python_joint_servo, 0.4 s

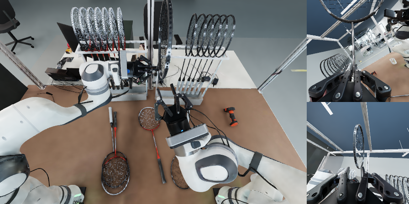R joints 49 -27 18 -129 -133 121 122, 311 -42 766, 77 35 54, 30 -94 17, 47. L joints -28 5 -8 -94 -97 129 136, 515 -21 681, 7 -100 1, -83 -6 -56, 8. Camera 6 8 1116, 58 -2 -81, 1 -100 3
right.servo_j([0.854, -0.473, 0.311, -2.254, -2.325, 2.109, 2.131])
right.gripper.move(0.047)
left.servo_j([-0.496, 0.079, -0.141, -1.644, -1.691, 2.252, 2.367])
left.gripper.move(0.008)

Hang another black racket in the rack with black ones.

right.servo_j([0.839, -0.246, 0.410, -2.052, -2.158, 1.793, 1.995])
right.gripper.move(0.046)
left.servo_j([-0.495, 0.080, -0.140, -1.644, -1.691, 2.250, 2.367])
left.gripper.move(0.000)
